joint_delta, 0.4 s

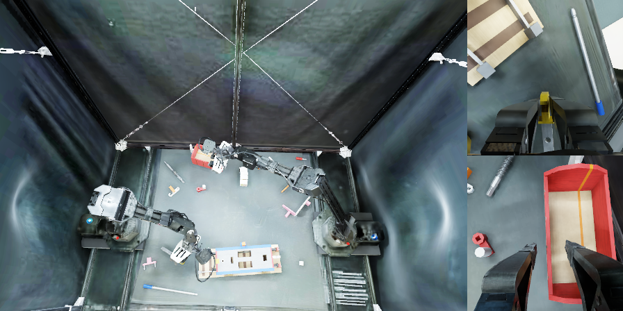R joints -32 40 -24 15 37 -23, 309 110 99, 17 59 -79, 96 -28 0, 32. L joints -6 9 38 -36 56 49, -132 206 36, -48 18 -86, -72 48 50, 8. Camera -229 15 1235, 45 -1 -89, 2 -100 2

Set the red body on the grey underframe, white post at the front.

R508546455493498511501 L502492498502501498492
